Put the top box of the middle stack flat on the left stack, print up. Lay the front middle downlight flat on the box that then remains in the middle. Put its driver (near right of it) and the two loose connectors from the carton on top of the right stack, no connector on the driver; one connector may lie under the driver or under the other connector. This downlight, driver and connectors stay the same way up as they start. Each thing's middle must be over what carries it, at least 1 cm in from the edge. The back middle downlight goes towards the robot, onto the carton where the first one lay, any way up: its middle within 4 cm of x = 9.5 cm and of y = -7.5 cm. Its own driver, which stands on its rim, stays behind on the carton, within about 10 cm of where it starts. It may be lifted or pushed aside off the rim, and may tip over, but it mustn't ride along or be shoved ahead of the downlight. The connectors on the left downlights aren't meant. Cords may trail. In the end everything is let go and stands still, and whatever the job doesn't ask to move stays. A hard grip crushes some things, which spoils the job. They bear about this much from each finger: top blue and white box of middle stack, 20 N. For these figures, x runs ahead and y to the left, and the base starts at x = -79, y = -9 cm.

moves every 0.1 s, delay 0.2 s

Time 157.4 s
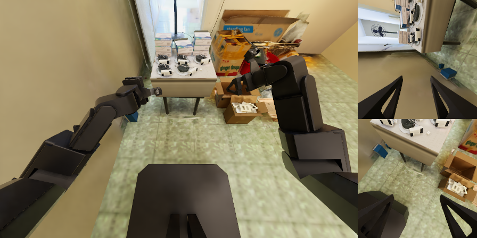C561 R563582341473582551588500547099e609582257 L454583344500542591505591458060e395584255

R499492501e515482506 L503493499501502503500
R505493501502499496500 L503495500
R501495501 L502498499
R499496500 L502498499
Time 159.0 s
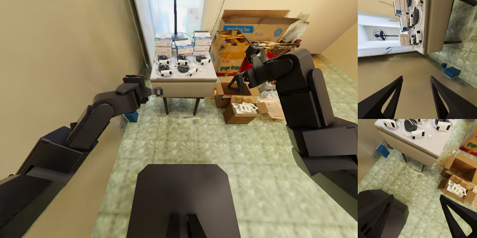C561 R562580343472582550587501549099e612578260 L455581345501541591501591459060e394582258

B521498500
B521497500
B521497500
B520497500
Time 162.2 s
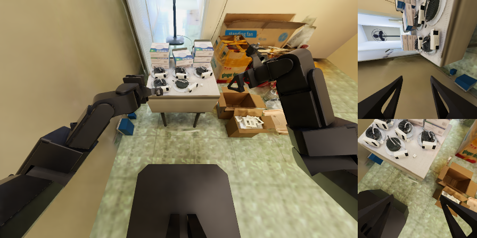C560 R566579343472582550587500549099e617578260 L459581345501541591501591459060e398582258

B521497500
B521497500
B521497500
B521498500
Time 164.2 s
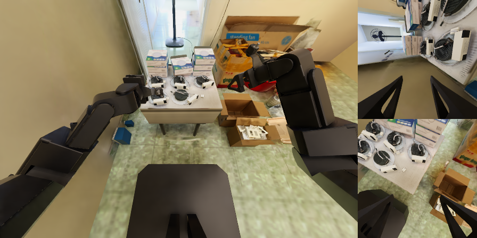C560 R568579344471582550587500550099e620577262 L461580345500541591501591459060e401581258

B521498500
B521498500
B521498500
B521497500
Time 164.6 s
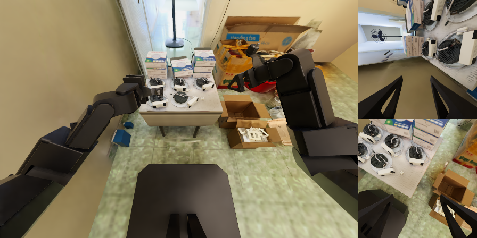C559 R568578345471582549587500550099e620577263 L461579346500541591501591459060e401581258

B521497500
B520497500
B520498500
B520498500
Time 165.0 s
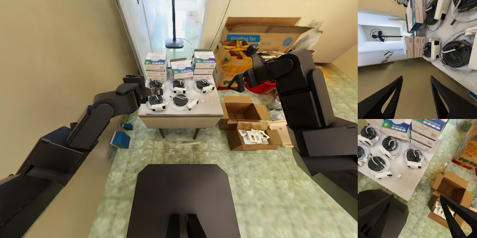C559 R567577344471582550587500549099e618575261 L460578345500541591501591459060e399579258

B521498500
B521498500
B521498500
B521498500
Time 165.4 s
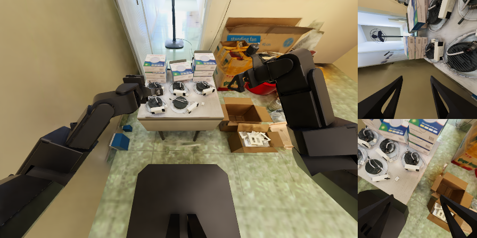C560 R566579344472582550587500549099e617578261 L459580346501541591501591459060e398582259

B521497500
B521497500
B521497500
B521497500
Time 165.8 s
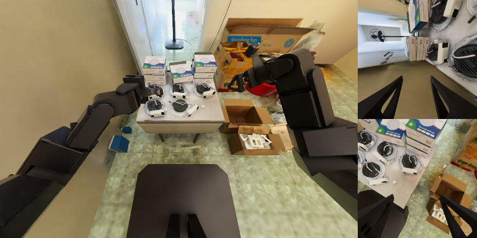C560 R566578345471582550587500549099e617577262 L459580347500541591501591459060e398581259

B520498500
B520498500
B520498500
B520498500
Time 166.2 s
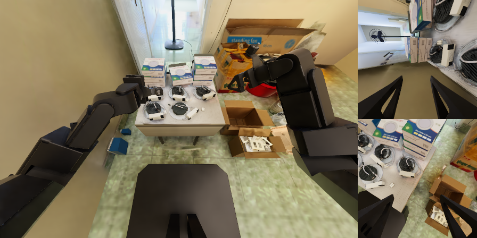C559 R567580342472582550587500549099e618578259 L460581343501541591501591459060e400583256

B521498500
B521498500
B521497500
B521497500
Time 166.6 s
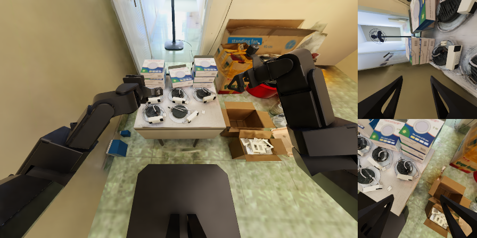C560 R564580346471582550587500549099e615579263 L457581347500541591501591459060e397583260

B516498500
B511498500
B506499500
hold
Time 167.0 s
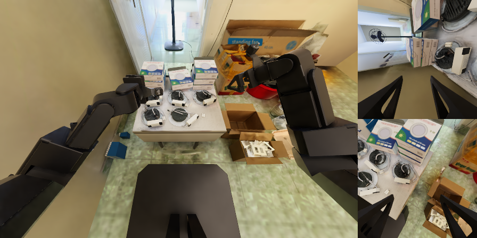C559 R564579344471582550587500549099e615578261 L457580346501541591501591459060e397582258

hold
hold
L506502502
L513503504500499500500
L526506507499497500500
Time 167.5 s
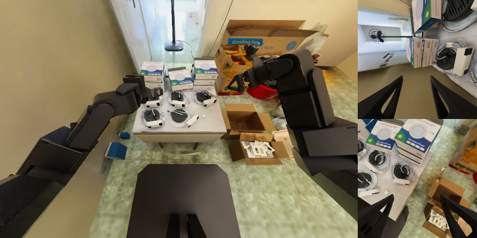C560 R562580342471582550587500549099e613578259 L455581343500541591500591459060e397583257

L538510510498497499500
L532510508498499498500
L528510508498498499500
L527511510498495500500
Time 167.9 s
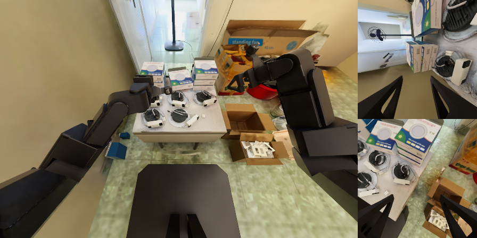C560 R562580342471582550587500549099e613578259 L467583346498542591502591458060e406587263

L540512511498497498500
L543513510498497498500
L538514511497496500500
L538513511497496500500
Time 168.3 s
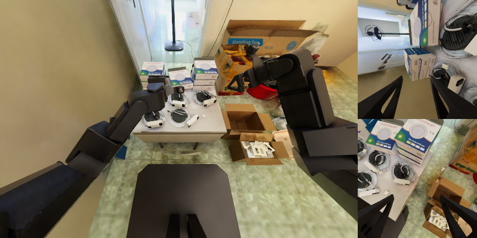C560 R562580342471582550587500549099e613578259 L478587350490543590505590457060e420592269

L539512511498497499500
L537513510497497499500
L534513509497497500500e542507505
L525509507e533507501
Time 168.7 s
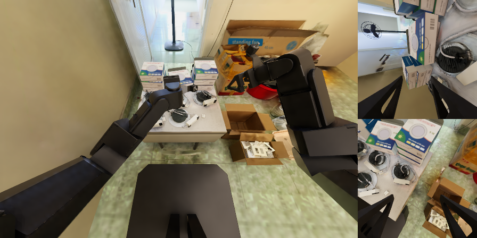C560 R562580342471582550587500549099e613578259 L490590353486545588508589456060e433594273

L521510504497498498500
L513508505498496499500
L513509505498497500500
L515506503
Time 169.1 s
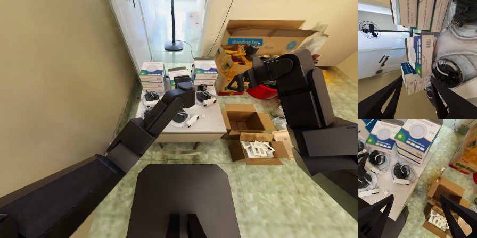C560 R562580342471582550587500549099e613578259 L499593355483545588509589456060e443595274

L513504503499499500500
L511503503
L512503502499499499500
L511503502
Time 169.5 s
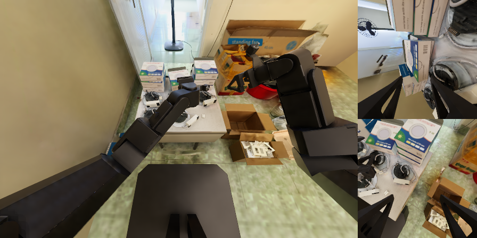C560 R562580342471582550587500549099e613578259 L502594356482546587510589455060e447595275

L512503502
L511502502499499500500
L508501501
L507500500
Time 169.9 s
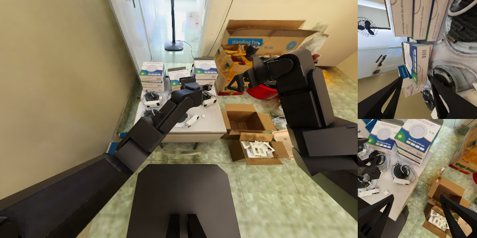C560 R562580342471582550587500549099e613578259 L504595357481547586511588454060e450595276

L504500500
L504500500
L504500500
L503500500
hold
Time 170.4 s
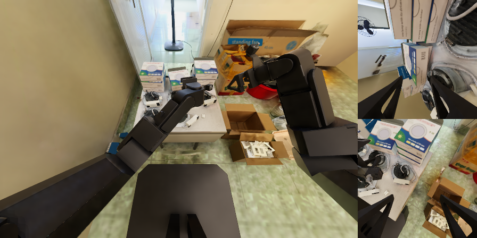C560 R562580342471582550587500549099e613578259 L505595357481547586511588454060e451595276

hold
hold
L499506509
L497512519500499500500
L493518523499497501500
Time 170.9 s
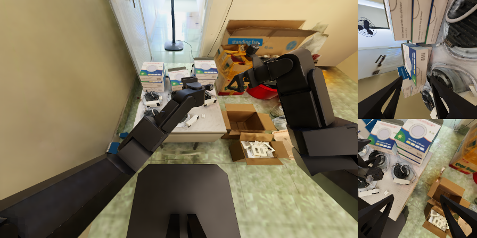C560 R562580342471582550587500549099e613578259 L505595358481547586511588455060e451594277

L493520522499497501500
L494517518
L494513514
L494509513
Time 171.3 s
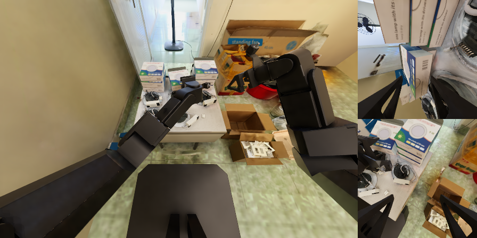C560 R562580342471582550587500549099e613578259 L504601366478547586512589455060e452592280

L494509513e494491511
L495506510e494491511
L494505507
L491505504
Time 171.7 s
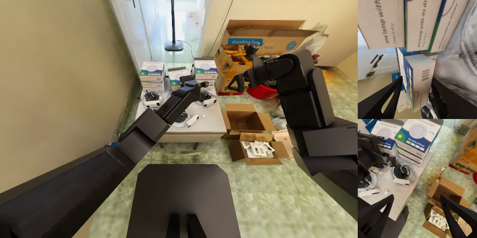C560 R562580342471582550587500549099e613578259 L504603371479547586513588455060e452590282

L492503501
L494494500505500502500
L495488500509500503500
L495486499512500504500e488498502
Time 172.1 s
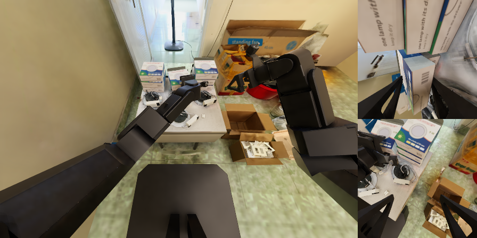C560 R562580342471582550587500549099e613578259 L503603372477545587512590457060e451589284

L497484499515500504500e488498502
L497488500513501504500
L496493501509501502500
L495498500504500502500
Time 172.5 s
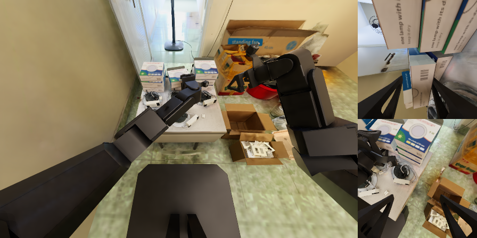C560 R562580342471582550587500549099e613578259 L503597372476527593508596474060e449588284

L495503499
L495502500
L496502500
L496502500
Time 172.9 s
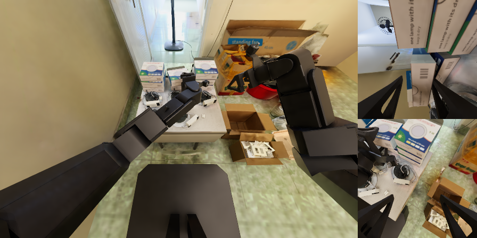C560 R562580342471582550587500549099e613578259 L503595372476523594507597478060e448588284

L496502500
L496502500
L497502500
hold
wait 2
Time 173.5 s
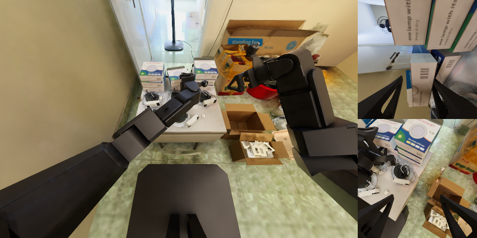C560 R562580342471582550587500549099e613578259 L502596373475522594506597478060e448588284

L500501499500500500495
L500500499500500500495
L500500500500500500495
L500500500500501500495
L500500500500500500495
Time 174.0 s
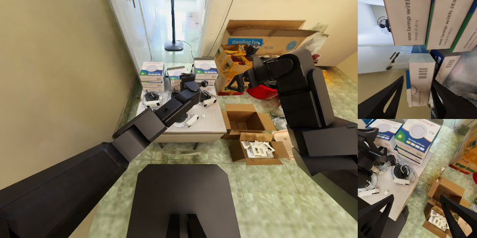C560 R562580342471582550587500549099e613578259 L502596372475522594506597478056e447588284

L500499500500500500495
L502499500500500499495
L502499499500500499495
L501499500500500500495
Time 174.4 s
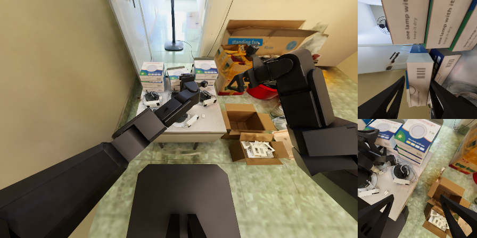C560 R562580342471582550587500549099e613578259 L502596373475523594506597478047e447588284

L502498500501500500495
L501499500500500499495
L501500500500501500495
L500499500500500500495
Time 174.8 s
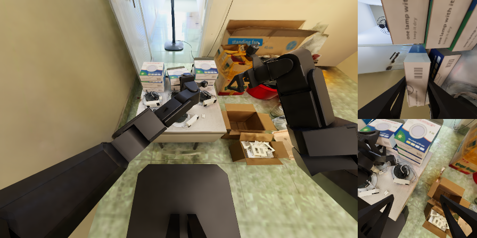C560 R562580342471582550587500549099e613578259 L502596373475523594506597478041e447588284

L500500500500500500495
L501500500501500500495
hold
hold
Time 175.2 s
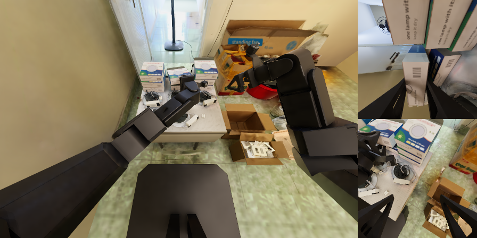C560 R562580342471582550587500549099e613578259 L502596372475523594506597478038e447588284

L500500500500500500508
hold
hold
hold
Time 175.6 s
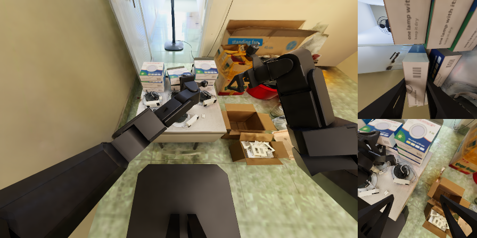C560 R562580342471582550587500549099e613578259 L502596373475522594506597478038e447588284

L500491499502503500500
L499482498503506501500
Re513485501 L498469496506509501500
Re518479501 L496462496508511501500
R503499498500499497500 L497464497507509500500
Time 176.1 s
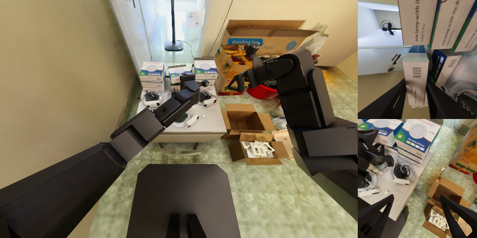C560 R562580342470581550587502549099e614577259 L502591371482519596503598481038e444587285

R497497500 L492465496507509500500
R495499500e513482503 L488466495507511500500
R496500500e517476503 L483471496507508500500
R501503496499499497500 L474482498505503500500
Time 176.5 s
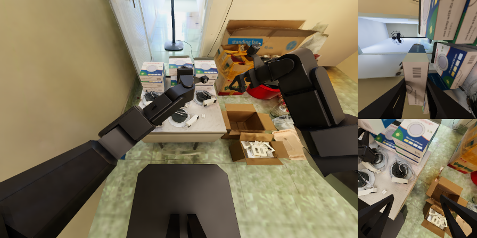C560 R561579342470581550587502549099e618572259 L500579370496511599501599489038e434584285

R497504496 L469494498
R490506495498499500500e510483504 L461498499
R492506495e513478504 L470499500
R492507492498498498500 L472500499
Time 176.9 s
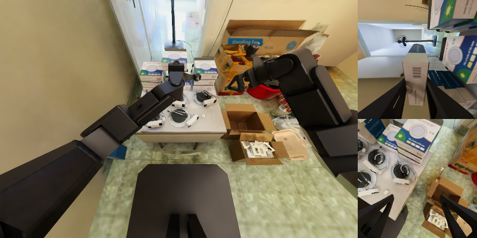C560 R560581341472583548586500551099e621568260 L488574370499506600499600494038e422582283

R488508490499499499500 L469500498
R479513485497497499500e503490507 L457501499
R484511490498498500500e506484507 L467501501
R481512487497497499500 L472501499
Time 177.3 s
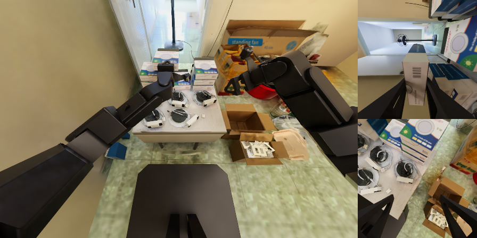C560 R556583338473584547586499551099e622565262 L478574369500506600499600494038e414580280

R481513484497498498500 L472500498
R473516481496496498500 L462502498501499500500
R466518479495495499500e493495516 L464506500
R465520478496496499500e492493518 L476510500501499500500
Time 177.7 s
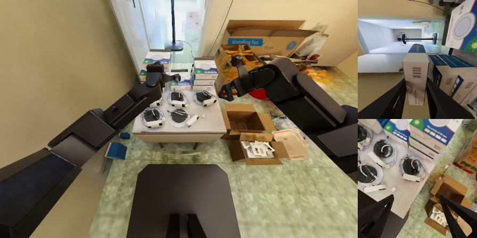C560 R550586333474587542583498555099e621564265 L468575369500505600500600495038e406579275

R470517479497495498500 L482513500
R468516479496495499500 L483517501501498500500
R468518479495496499500 L485520503
R468518479496496499500e486494521 L489524503500498501500
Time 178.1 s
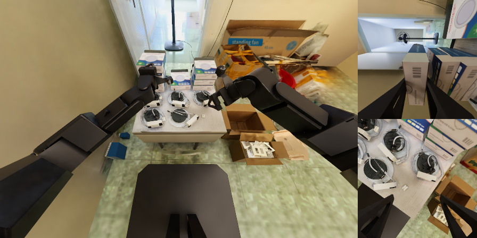C560 R538592326475590537581498559099e616565271 L463577368501501600501600499038e402579271

R470519479496496498500e487490523 L492515502
R474516480496495497500 L494511502
R474515482496496499500 L497506501
R482514486497497499500e490492516 L497506501
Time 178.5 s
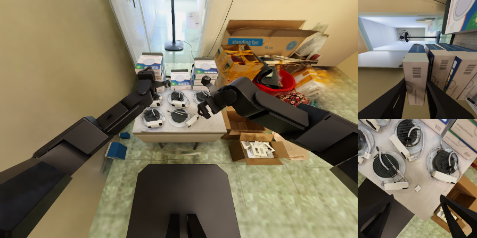C560 R526597319476592531577499563099e610565278 L460581369500500600500600500038e402580269

R488513488497499499500e494485516 L497506501
R492510491498499498500 L497506501
R491509491499499499500 L498505501
R490510490498498500500e494489513 L499504500
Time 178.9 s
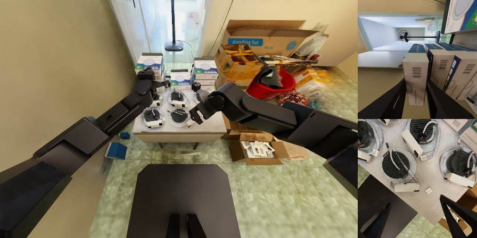C560 R520600316477593528575499566099e605564284 L460582369499500600500600500038e402580269

R493510492e496484514 L499502500
R499507495
R499507495499500498500
R496509492e494489511
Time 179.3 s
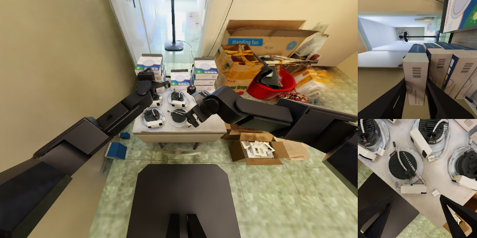C560 R517602313476593527574500567099e602561288 L460582369499501600500600499038e402580269

R495508494e493486513
R499506496499500499500
R501506496
R503507497
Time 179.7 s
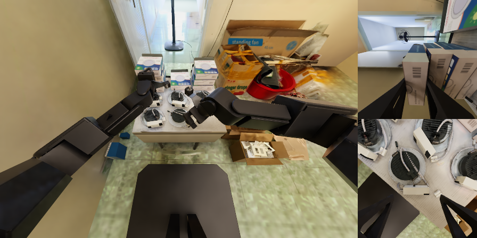C560 R515602312476594526573499568099e601559290 L460582369499501600500600499038e402580269

R503507497
R503507497
R503507497
R503504499
R503501501
